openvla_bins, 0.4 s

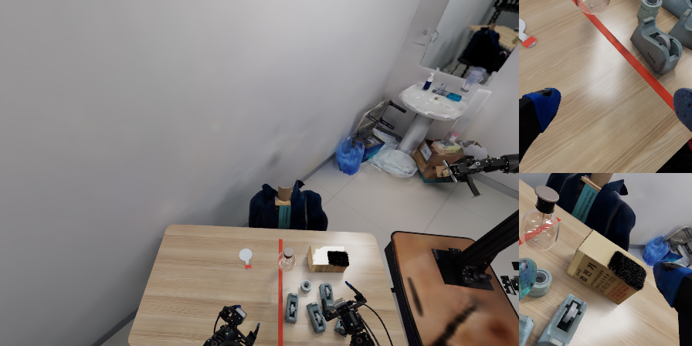R 299 459 985, -22 -57 79, 85 -52 -13, 94. L -42 569 994, 57 -12 81, 77 43 -47, 94. Camera 1278, -1 -69 -73

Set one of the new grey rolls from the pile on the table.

121 131 142 105 126 130 255 134 122 128 131 136 134 227
